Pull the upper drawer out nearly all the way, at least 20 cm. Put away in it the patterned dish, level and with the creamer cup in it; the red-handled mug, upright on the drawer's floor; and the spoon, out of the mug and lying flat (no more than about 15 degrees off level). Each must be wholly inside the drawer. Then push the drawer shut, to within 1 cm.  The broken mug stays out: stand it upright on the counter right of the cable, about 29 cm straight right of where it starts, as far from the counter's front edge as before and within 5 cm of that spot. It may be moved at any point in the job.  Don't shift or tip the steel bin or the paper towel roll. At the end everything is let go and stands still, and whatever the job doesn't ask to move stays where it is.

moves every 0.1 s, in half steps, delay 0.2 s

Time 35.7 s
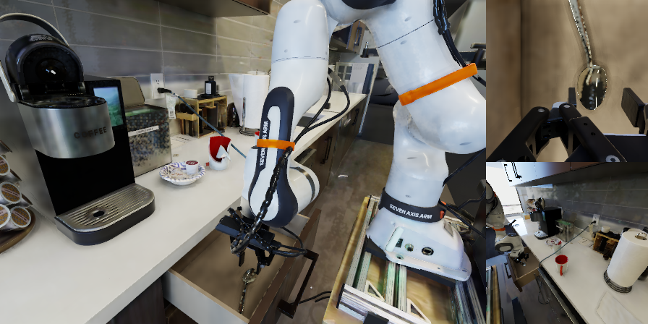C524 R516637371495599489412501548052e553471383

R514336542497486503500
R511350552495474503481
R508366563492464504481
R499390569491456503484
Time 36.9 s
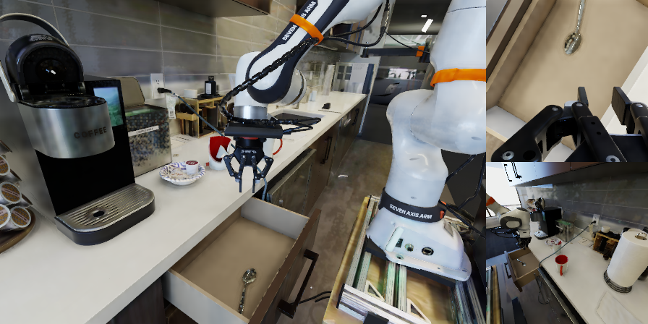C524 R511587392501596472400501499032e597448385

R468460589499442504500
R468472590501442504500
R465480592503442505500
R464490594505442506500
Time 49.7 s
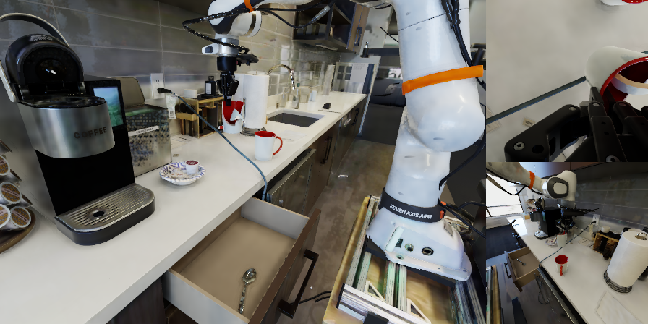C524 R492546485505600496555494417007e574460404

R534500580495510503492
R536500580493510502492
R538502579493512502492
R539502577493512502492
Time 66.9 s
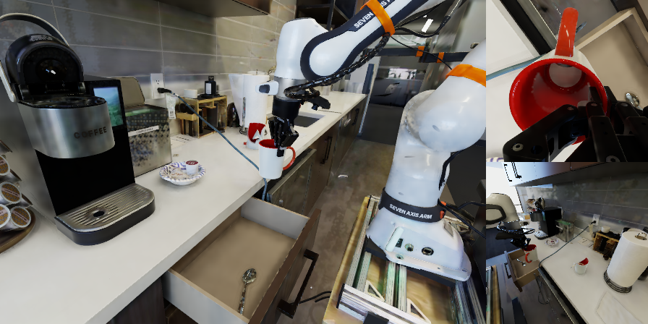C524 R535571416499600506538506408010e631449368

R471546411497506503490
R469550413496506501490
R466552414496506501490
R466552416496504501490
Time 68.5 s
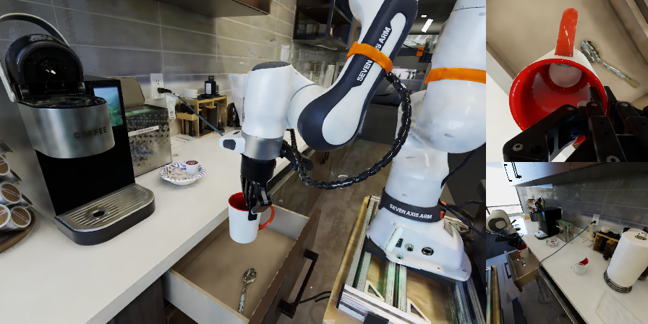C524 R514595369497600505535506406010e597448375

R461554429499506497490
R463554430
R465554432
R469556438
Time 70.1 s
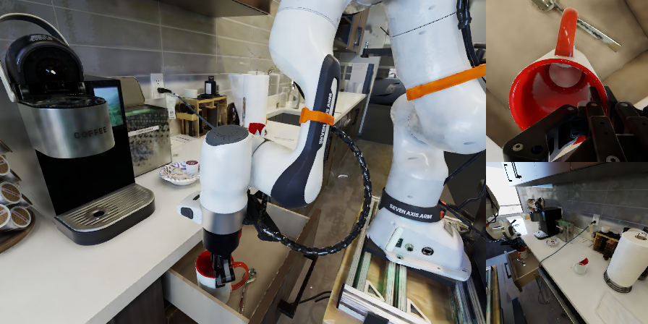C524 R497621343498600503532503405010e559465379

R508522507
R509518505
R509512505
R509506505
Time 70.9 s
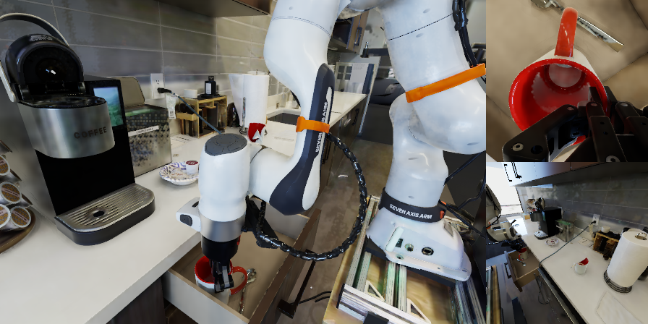C524 R497624343498600503532504405010e556468378

R510502507
R510502509
R510502507
R510502507
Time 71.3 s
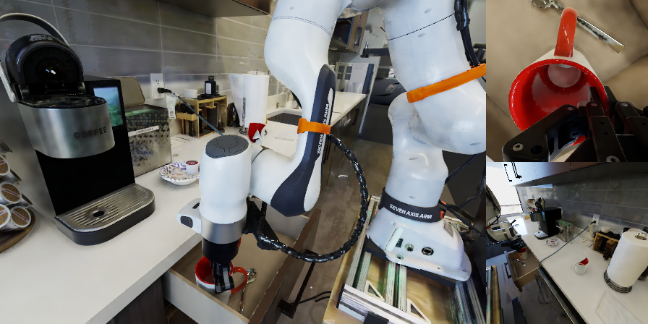C524 R497624343498600504532505405010e556468377

R508502507
R509502505
R507502504
R508502502
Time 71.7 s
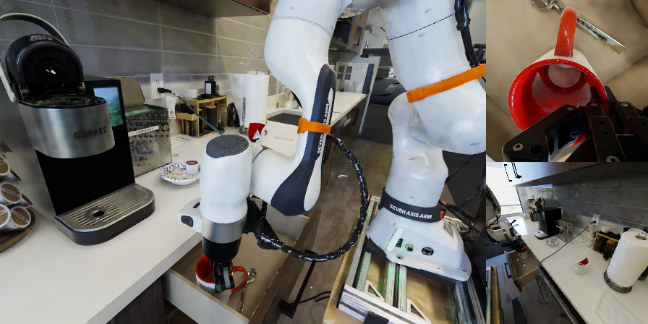C524 R497624344498600505532505405010e556468377

R508502502
R506502502
R506502502
R504502499
hold
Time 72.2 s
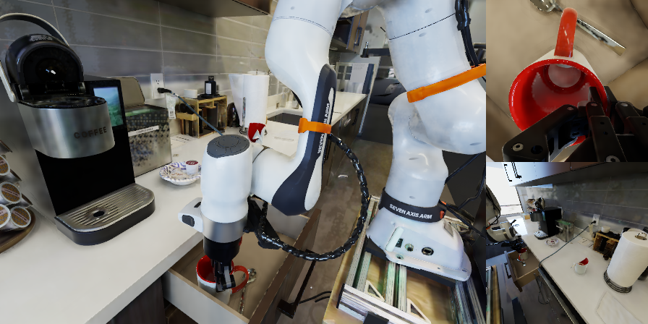C524 R498624344498600505532505405010e556467377

R503502499501502498523
R503502499501502498523
R503502499501502498523
R495498496500500500515
R489496495499500502506
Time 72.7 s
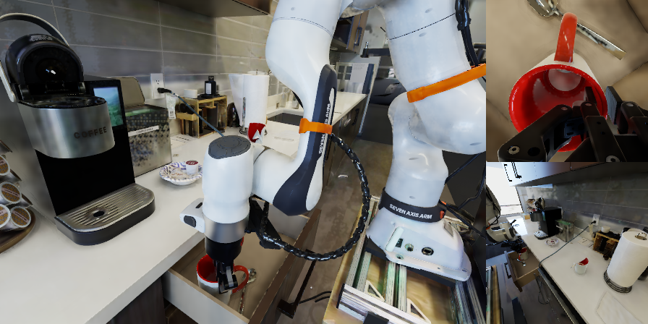C524 R499625345499600505532505405023e556467377

R487494494
R487494494
R489496495
R493496496
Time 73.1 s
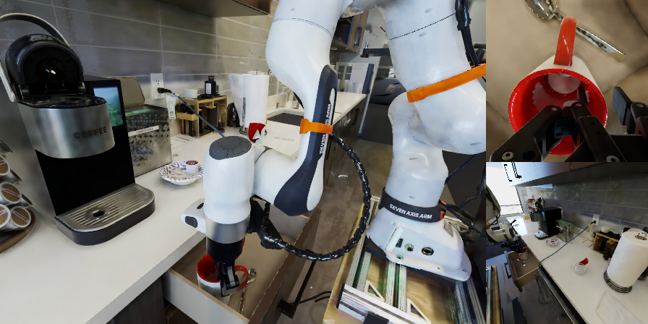C524 R499625345499600505532505405033e556467377

R497498495
hold
hold
R502478501
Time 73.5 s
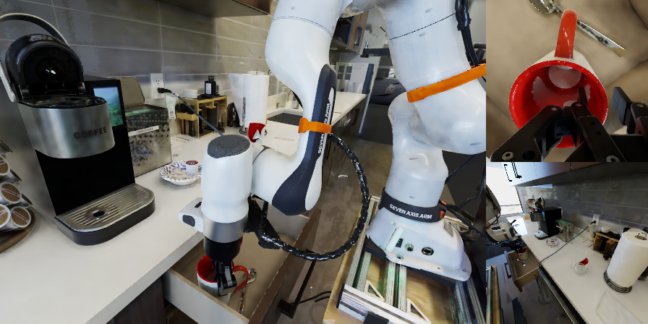C524 R498624344498600505532505405033e556467377

R502458501
R501426504
R502400513
R505374531
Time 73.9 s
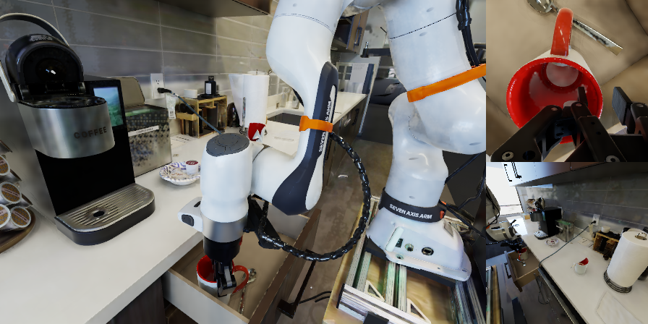C524 R498622343498600505531505405033e558466377

R510360547
R506370569506494502500
R501388584507494504500
R493416590509492505500
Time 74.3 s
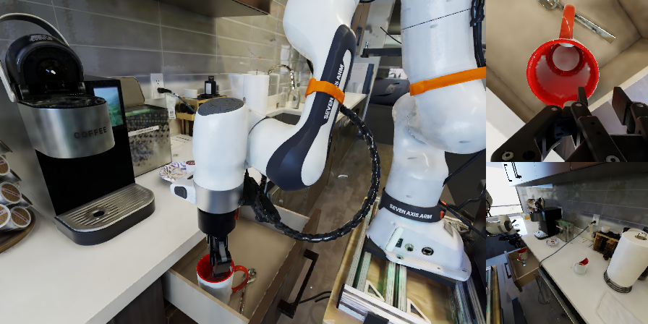C524 R495606344499600504530504405033e568458378

R488438591509492505500
R481454588509490505500
R477462587507490504500
R473466588507490504500
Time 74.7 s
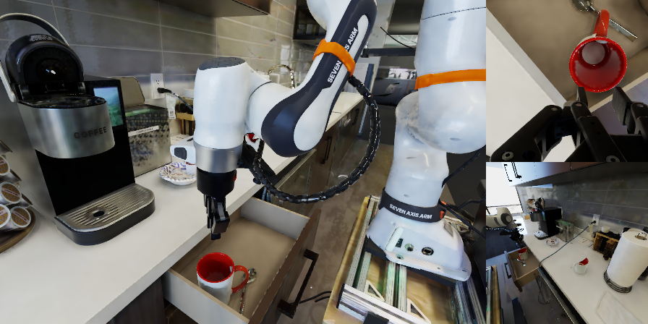C524 R492593356496600509532510406033e580452378

R468468590509490505500
R463470591509490505500
R458472594509490505500
R456478595510490503500
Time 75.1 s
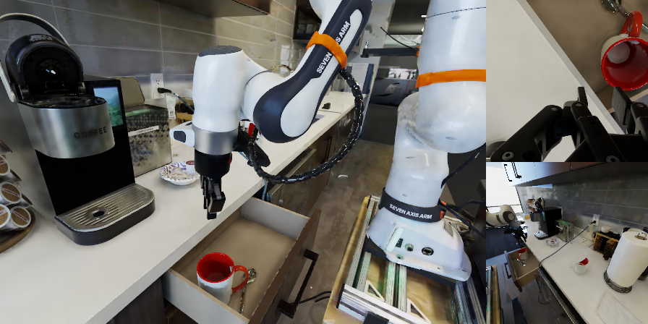C524 R488589367493599512535513407033e583451379

R456484595510490503500
R454492595510488503500
R454500593510488501500
R452510592508488500500
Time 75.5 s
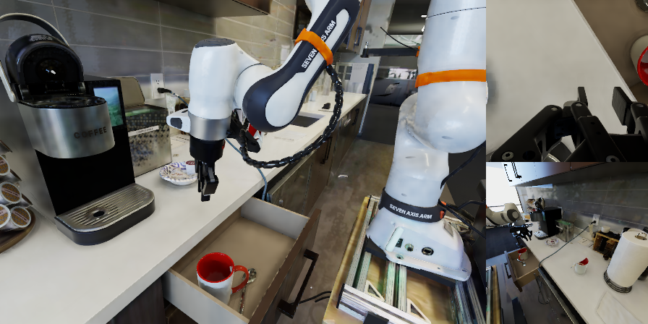C524 R483585380491598516537518409033e583451381

R449516591506488500500
R448520593506488500500
R447520588506488500500
R456518566504490501500
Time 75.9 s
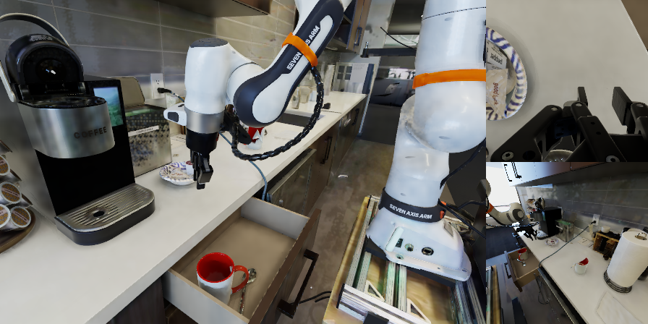C524 R477584393489597520540523411033e580452384

R459518556504490501500
R464516549504490501500
R466514548504490501500
R469514547501492503500
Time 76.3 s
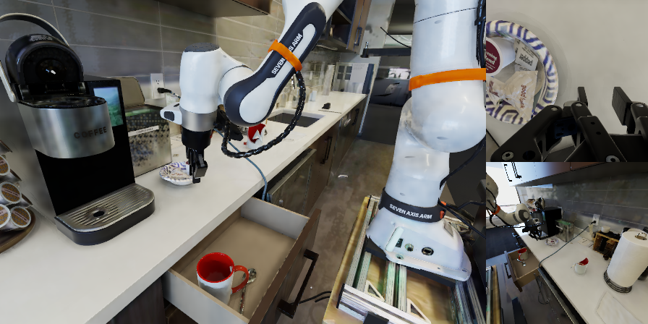C524 R473586402489597522542525413033e576455387

R475514538501492503500
R477512533501492503500
R478512529501492503500
R479512527501492503500
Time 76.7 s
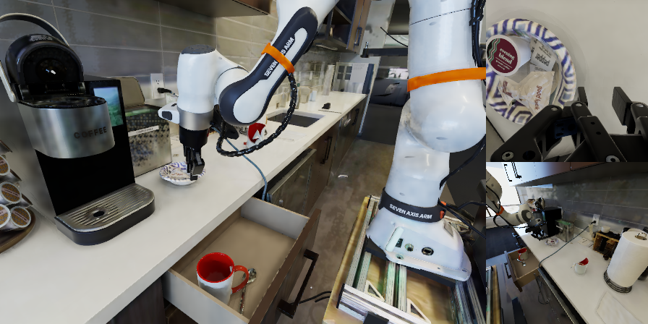C524 R470586407489597523543526413033e574456389

R478512529501492503500
R478512531501492503500
R478512531501492503500
R482512526501494503500
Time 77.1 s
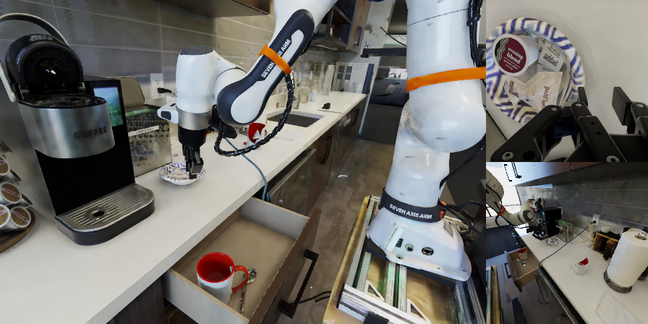C524 R469586410489596524544527414033e573457390

R484512518501494503500
R487512515499494502500
R488510511499494502500
R488510511499494502500
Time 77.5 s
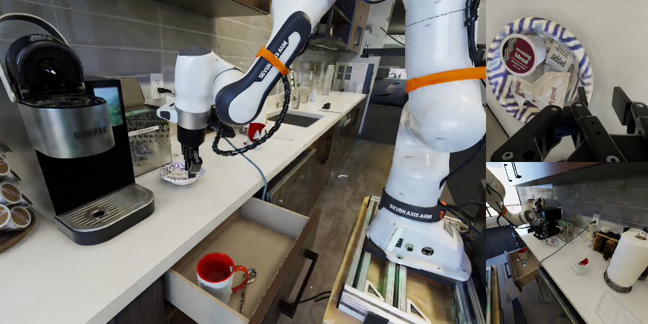C524 R468587412488596525544527414033e572457391

R490510512499494502500
R490510512
R491508508
R494504505
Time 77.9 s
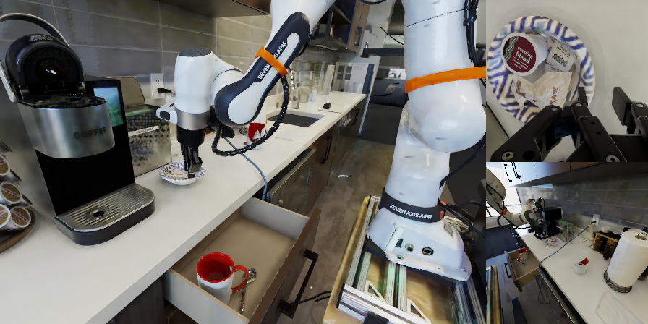C524 R467587412488596525545527415033e571458391

hold
hold
hold
hold
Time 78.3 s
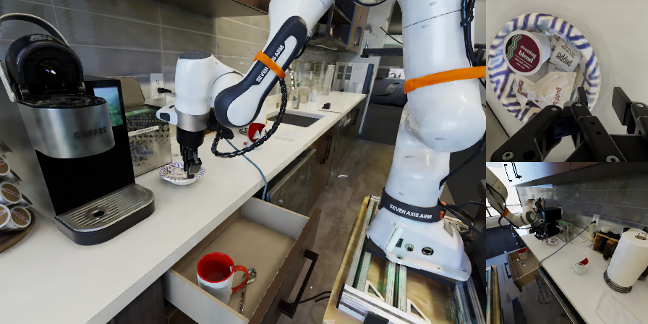C524 R466588413487596524546527415033e571458392

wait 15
R503514503
R501528504
R499540510
R494550513
R490556513
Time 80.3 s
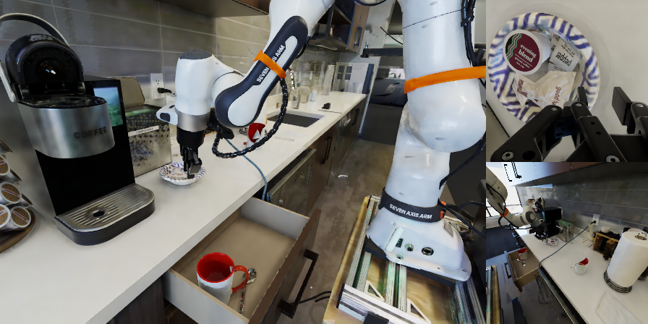C524 R467589413487596524547528416033e570459392

R488556513
R484552510
R482548511
R481536509
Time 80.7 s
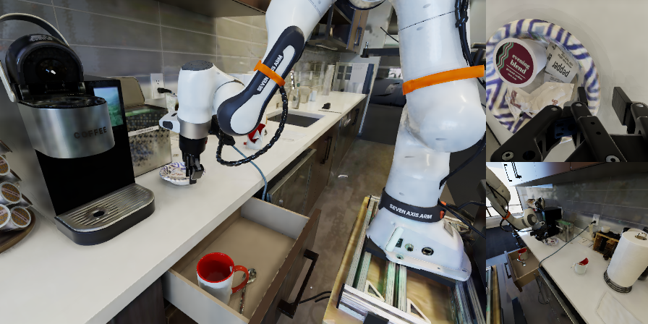C524 R468594415488596524547527416033e568460394

R479526508
R479518506499502502466
R480512504499502504466
R482512505501502503469
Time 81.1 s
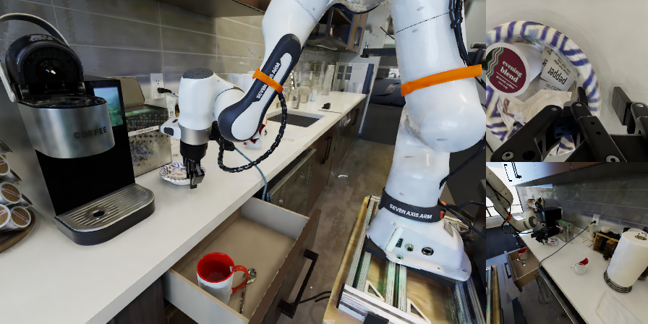C524 R468598415488596524547527416032e566462395

R484512505499502502478
R486512504499502502488
R489512503499502502489
R495510503500502500489
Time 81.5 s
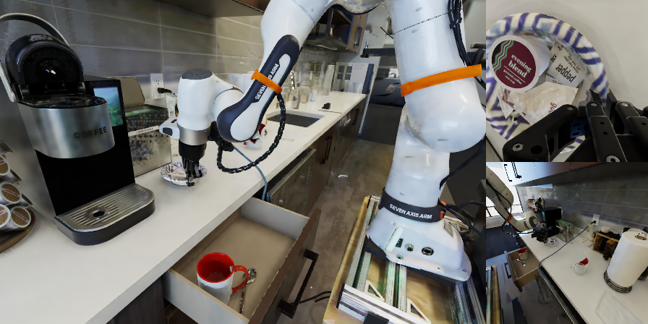C524 R466598416487596524547528416010e565463395

R500510500500500500489
R502510501
R503510499
R503510499
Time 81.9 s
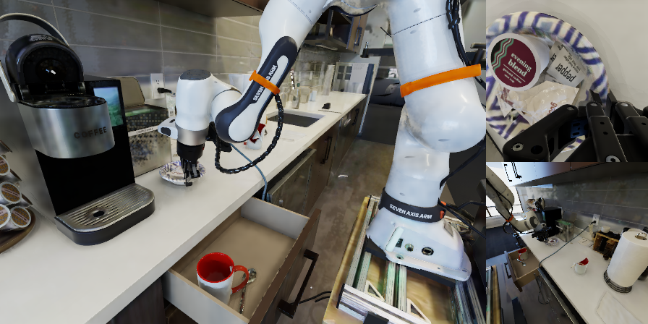C524 R465598416486596525546528416010e564463395

R503510499
R508500496
R515490492
R520478489
R526468485
R536448480
R546430474
R550424474
R553424477
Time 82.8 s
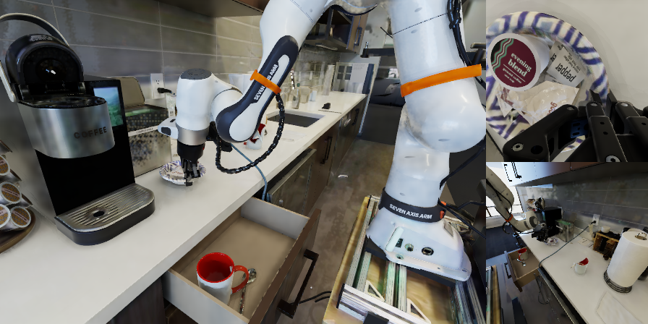C524 R465597415486596525546528416010e565462394

R551442484
R545458491500500494490
R539472495500500494490
R534478498500500494490
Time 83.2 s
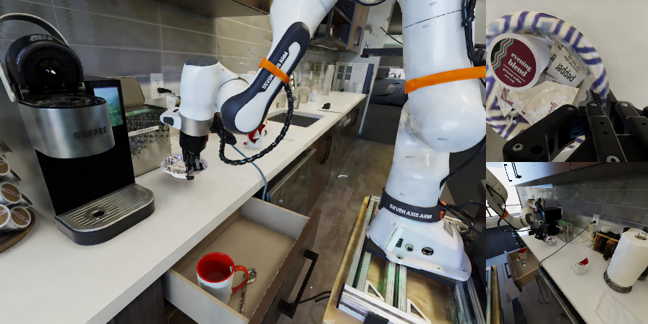C524 R467590412484596524545529415010e571458392

R530480499500498494490
R530478499500498494490
R525478500
R517482499
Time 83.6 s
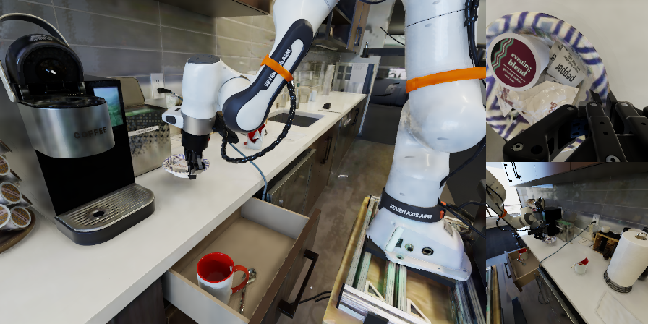C524 R469590412485596524545528415010e572457391

R511490499
R504498499
hold
R496506501
